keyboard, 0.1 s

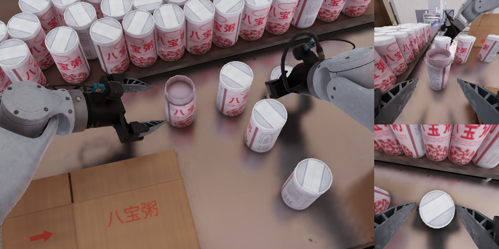R 219 781 487, -25 81 52, 90 0 43, 81. L -66 718 383, 81 47 35, 39 0 -92, 82. Camera 797, 0 90 43, 100 0 0

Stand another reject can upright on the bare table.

R> d3 r10 s7 L> a3 r13 s7 i2 q4 j1
